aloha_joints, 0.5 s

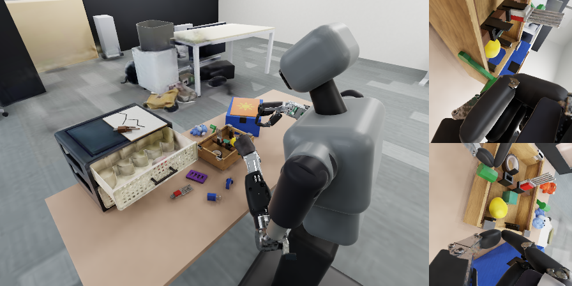R joints -9 -46 3 -133 40 17 31, 324 -199 143, 54 40 -74, 74 18 64, 0, tips 24 39 154, 9 47 146, -2 34 79, -16 33 80, -26 24 71. L joints -26 -4 -39 -99 -70 13 1, 319 -105 108, 60 -72 -35, 50 -1 87, 0, tips -24 38 155, -10 47 144, 2 34 81, 17 33 81, 27 23 72. Camera -56 613 679, 49 -64 -59, -80 -61 0
[-0.448, -0.076, -0.681, -1.730, -1.214, 0.234, 0.025, 0.00, -0.024, 0.038, 0.155, -0.010, 0.047, 0.144, 0.002, 0.034, 0.081, 0.017, 0.033, 0.081, 0.027, 0.023, 0.072, -0.149, -0.803, 0.048, -2.315, 0.690, 0.296, 0.549, 0.00, 0.024, 0.039, 0.154, 0.009, 0.047, 0.146, -0.002, 0.034, 0.079, -0.016, 0.033, 0.080, -0.026, 0.024, 0.071]

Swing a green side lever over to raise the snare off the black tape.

[-0.454, -0.095, -0.689, -1.697, -1.221, 0.237, 0.043, 0.00, -0.024, 0.038, 0.155, -0.010, 0.047, 0.144, 0.002, 0.034, 0.081, 0.017, 0.033, 0.081, 0.027, 0.023, 0.072, -0.149, -0.803, 0.048, -2.315, 0.690, 0.296, 0.549, 0.00, 0.024, 0.038, 0.155, 0.009, 0.046, 0.145, -0.002, 0.034, 0.079, -0.016, 0.033, 0.080, -0.026, 0.024, 0.071]
